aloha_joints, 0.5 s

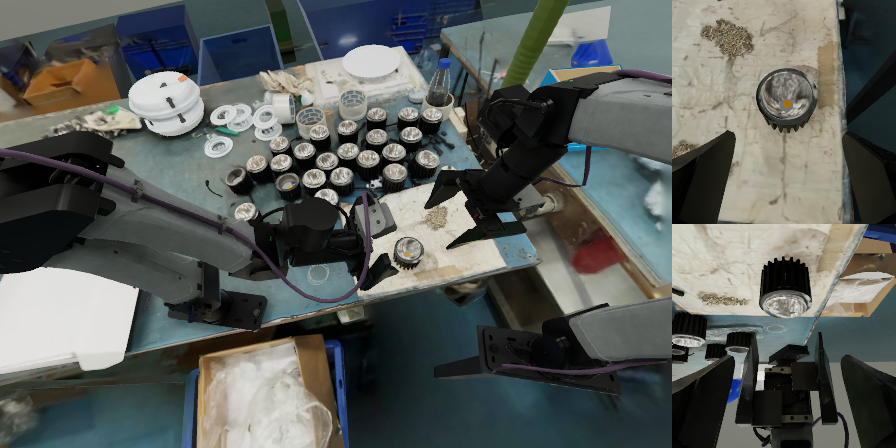R joints 24 86 61 -66 -21 91, 187 -120 129, -15 33 -93, -92 -40 1, 87. L joints -66 82 18 43 1 0, 144 -22 81, 37 -86 -36, -92 -39 0, 87. Camera -89 0 571, 49 15 -86, 16 -98 -8
[-1.158, 1.433, 0.321, 0.746, 0.012, 0.007, 0.99, 0.426, 1.492, 1.067, -1.143, -0.371, 1.589, 1.00]

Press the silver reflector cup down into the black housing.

done
